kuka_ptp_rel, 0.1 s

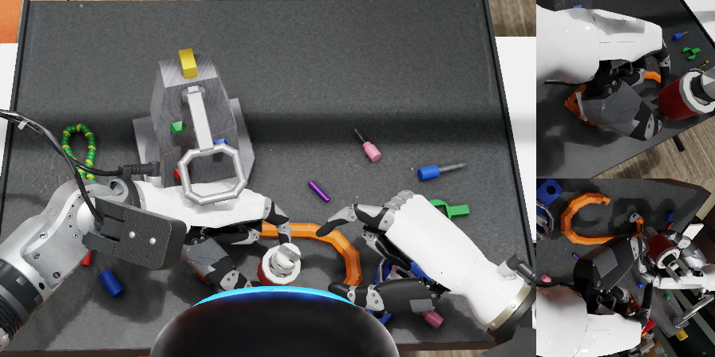R joints -21 -68 55 12 -5 -55 -32, 235 -68 170, 0 92 -38, 81 23 55, 48, tips 5 69 185, -5 133 181, -14 82 116, -32 84 115, -51 89 116. L joints -42 49 -47 7 -11 -12 -39, 237 -12 116, -55 -61 -57, -76 65 3, 28, tips -3 -76 183, -12 -122 179, -21 -81 116, -38 -83 114, -56 -87 113. Camera 2 17 861, 42 -3 -91, -1 -100 3

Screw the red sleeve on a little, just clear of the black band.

R: PTP_REL {A1 -0.67, A2 0.75, A3 1.33, A4 0.73, A5 3.27, A6 -0.11, A7 2.64}
R: GRIP(54.3)
L: PTP_REL {A1 -0.28, A2 -0.40, A3 -0.15, A4 0.34, A5 2.19, A6 -1.01, A7 1.46}
L: GRIP(0.0)
